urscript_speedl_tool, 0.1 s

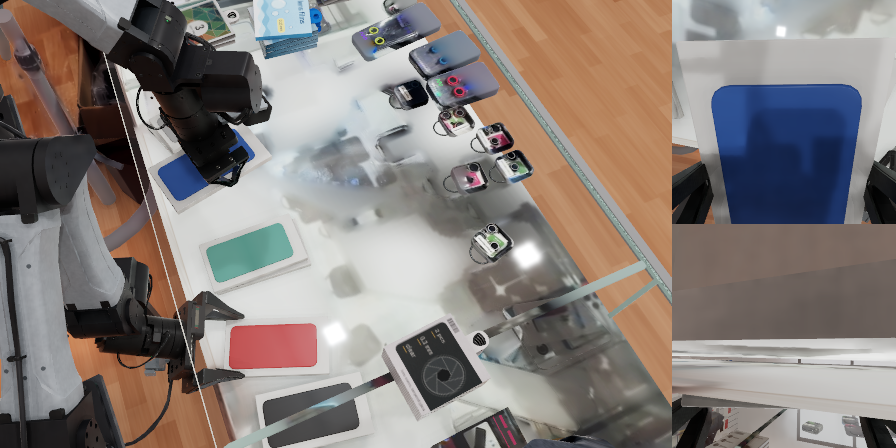R -155 858 239, 84 55 4, -7 3 100, 90. L -178 700 477, 8 99 7, 58 1 -81, 90. Camera 874, 0 89 46, 100 0 0

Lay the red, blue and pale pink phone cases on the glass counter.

speedl(in_tool([0.018, 0.000, -0.085, -0.10, -0.13, -0.07]), a=5) # right
rq_move(60) # right
speedl(in_tool([0.088, 0.039, -0.005, 0.00, -0.04, 0.13]), a=5) # left
rq_move(60) # left
